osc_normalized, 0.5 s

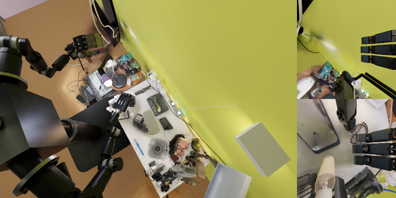R 368 18 8, 6 -32 -94, -100 1 -7, 18, tips -107 -70 128, -99 -99 124, -68 -108 123, -47 -128 116. L 417 444 295, 78 2 -63, 63 0 78, 65, tips -112 58 136, -123 130 137, -98 150 137, -75 170 130. Camera 393 -329 1278, 13 22 -97, 85 -52 0

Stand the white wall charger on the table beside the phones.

[0.089, -0.059, -0.002, 0.005, 0.003, -0.160, 0.69, 0.000, 0.000, 0.000, 0.000, 0.000, 0.000, 0.000, 0.000, 0.000, 0.000, 0.000, 0.000, 0.000, 0.000, 0.000, 0.000, 0.000, 0.000, -0.12, 0.000, 0.000, 0.000, 0.000, 0.000, 0.000, 0.000, 0.000, 0.000, 0.000, 0.000, 0.000]
